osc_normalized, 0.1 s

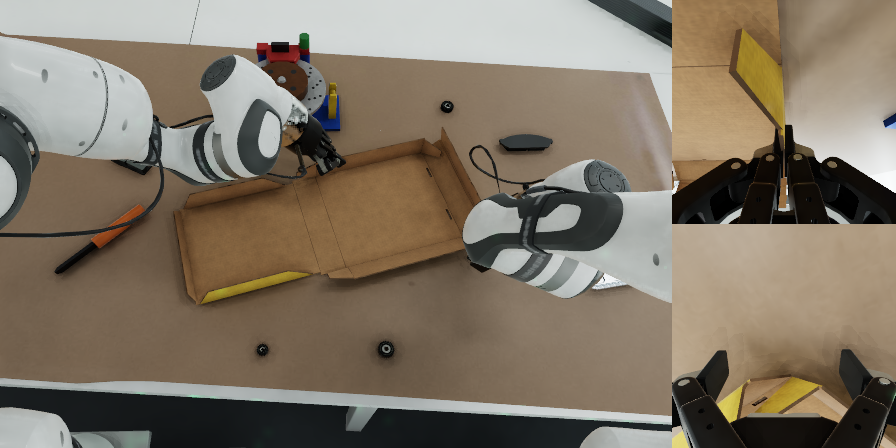R 429 -286 17, 24 14 -96, -87 48 -15, 87. L 584 -4 36, 17 -55 -82, 96 29 0, 4. Camera -9 7 837, 49 -1 -87, 4 -100 4

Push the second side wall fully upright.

[-0.003, 0.002, 0.003, 0.000, 0.000, 0.000, -1.00, 0.000, 0.000, 0.000, 0.000, 0.000, 0.000, 1.00]
